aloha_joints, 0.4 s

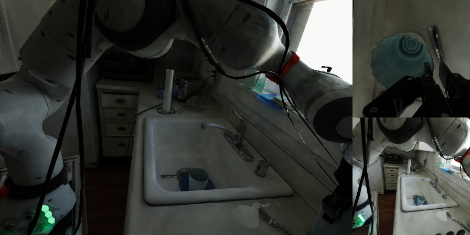R joints -23 41 -17 -78 18 122 -129, 626 -432 129, 13 -1 -99, -99 9 -13, 18. Camera 121 -478 479, 47 78 -42, 88 -47 11
[-0.407, 0.712, -0.297, -1.354, 0.322, 2.135, -2.248, 0.21]

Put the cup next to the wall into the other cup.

[-0.417, 0.728, -0.291, -1.339, 0.329, 2.148, -2.253, 0.00]
